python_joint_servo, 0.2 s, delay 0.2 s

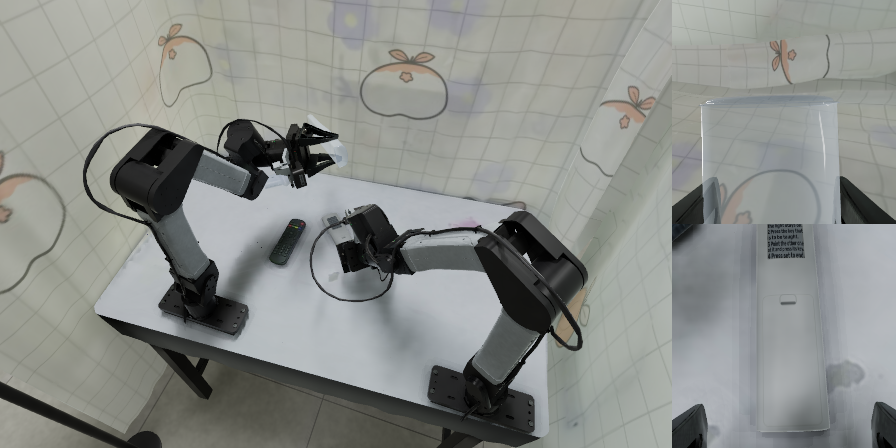R joints 59 94 46 -2 12 14, 234 16 69, 50 43 -75, 66 -75 0, 74. L joints -10 89 36 78 65 59, 313 101 296, 22 -96 18, -9 -20 -98, 51. Camera -295 -103 812, 61 20 -77, 31 -95 1
right.servo_j([1.035, 1.634, 0.803, -0.043, 0.207, 0.241])
right.gripper.move(0.074)
left.servo_j([-0.172, 1.557, 0.634, 1.361, 1.133, 1.037])
left.gripper.move(0.051)

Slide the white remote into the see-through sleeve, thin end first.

right.servo_j([1.005, 1.771, 0.818, 0.040, 0.165, 0.206])
left.gripper.move(0.010)
